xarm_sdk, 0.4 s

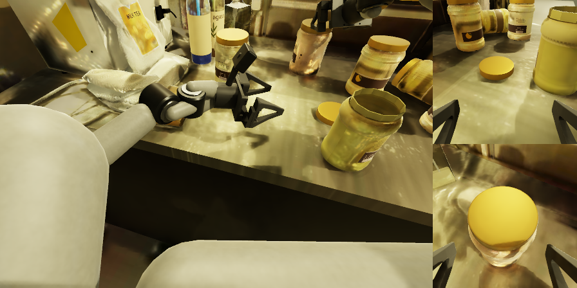R 718 -244 172, 82 12 -55, 16 -99 1, 89. L 477 -62 88, 12 -98 -16, -99 -13 0, 90. Base. Camera 63 59 377, 68 1 -73, 1 -100 0
right.set_servo_cartesian([718.1, -244.4, 171.7, 178.5, -56.3, 10.3])
right.set_gripper_position(845)
left.set_servo_cartesian([476.6, -62.0, 87.8, 178.3, -80.7, -81.0])
left.set_gripper_position(849)
base.move(0.0, 0.0, 0.0)

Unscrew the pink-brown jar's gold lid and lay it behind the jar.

right.set_servo_cartesian([722.0, -240.9, 171.1, 179.2, -56.5, 9.5])
right.set_gripper_position(850)
left.set_servo_cartesian([479.9, -59.3, 90.5, 181.0, -80.8, -83.2])
left.set_gripper_position(850)
